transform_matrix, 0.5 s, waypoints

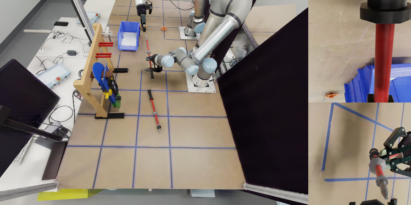R 525 65 295, -17 75 -64, -14 62 77, 33. L 475 258 172, 41 -72 -56, 91 36 22, 13. Camera 453 1085 914, -2 -47 -88, -100 -1 3
right matrix: -0.975 -0.141 -0.170 0.525 -0.221 0.622 0.751 0.065 0.000 0.770 -0.638 0.295; gripper: 0.033
left matrix: -0.041 0.909 0.414 0.475 0.595 0.355 -0.721 0.258 -0.803 0.216 -0.556 0.172; gripper: 0.013

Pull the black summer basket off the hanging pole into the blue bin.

right matrix: -0.996 0.075 -0.055 0.638 0.059 0.968 0.245 -0.069 0.072 0.241 -0.968 0.161; gripper: 0.000
left matrix: -0.043 0.909 0.414 0.475 0.594 0.356 -0.722 0.258 -0.804 0.215 -0.555 0.172; gripper: 0.000
